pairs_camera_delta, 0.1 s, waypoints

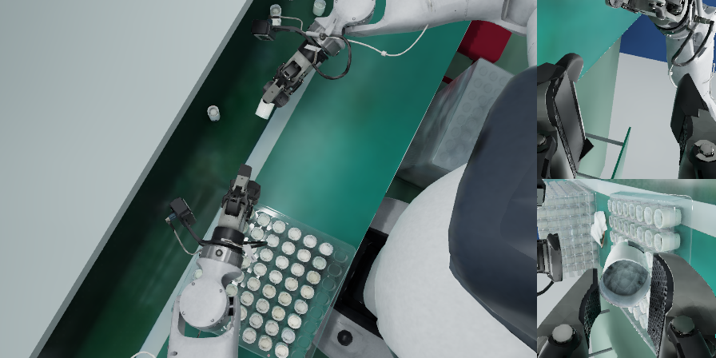R 1 -167 868, -69 68 26, 20 -17 96, 27. L -43 -4 788, 23 -88 41, -3 -43 -90, 46. Camera 1011, 0 -18 -98

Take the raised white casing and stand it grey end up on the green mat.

R: position x=+7 y=+63 z=-28 rotation rx=-21.5 ry=-5.2 rz=+5.8 grip=-27 | L: position x=+10 y=-15 z=+9 rotation rx=+0.5 ry=-0.1 rz=-0.3 grip=+1
